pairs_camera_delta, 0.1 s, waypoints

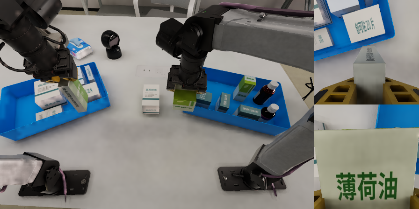R 93 -50 511, 5 38 92, 99 11 -9, 64. L -257 -74 431, -3 34 94, 98 -17 9, 21. Camera 540, 1 -58 -82

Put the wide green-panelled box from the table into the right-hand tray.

R: position x=+19 y=-17 z=+9 rotation rx=-0.2 ry=+0.6 rz=+0.7 grip=-41 | L: position x=+28 y=+17 z=-2 rotation rx=-1.5 ry=-4.3 rz=-3.2 grip=-21
